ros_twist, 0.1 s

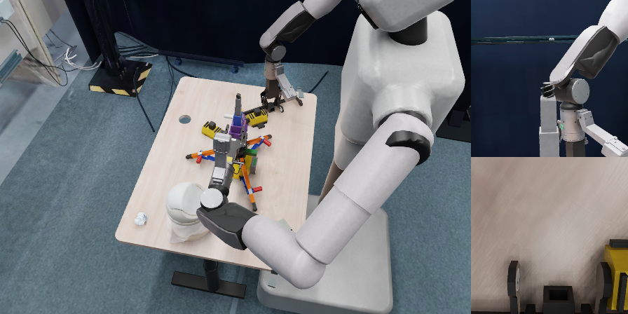R 279 -385 37, -4 6 -100, 82 58 0, 36. L 357 -28 265, -1 -100 0, -100 1 -1, 40. Camera 214 696 1121, 11 -59 -80, -98 -19 0

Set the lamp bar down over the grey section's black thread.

right_twist: {linear: {x: 0.001, y: 0.001, z: -0.033}, angular: {x: 0.00, y: 0.00, z: 0.00}}
right_gripper: {position: 0.035}
left_twist: {linear: {x: 0.000, y: 0.000, z: 0.000}, angular: {x: 0.00, y: 0.00, z: 0.00}}
left_gripper: {position: 0.040}
